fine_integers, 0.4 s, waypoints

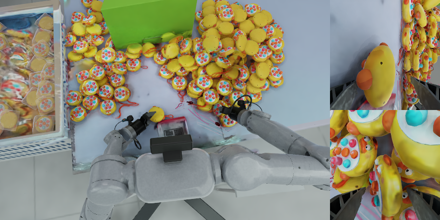R 312 -309 60, 52 33 -79, -18 -86 -48, 55. L 315 61 41, 55 -71 -44, 28 -35 90, 69. Camera -35 20 1224, 31 -2 -95, -10 -100 -1
31217,-30899,6046,-25870,4254,-6741,5528,31484,6077,4059,19419,6707,4112,6948

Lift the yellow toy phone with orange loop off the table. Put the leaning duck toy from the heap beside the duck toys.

31243,-30719,6270,-25880,4131,-6692,2618,32016,5387,4130,19394,6701,4120,4707
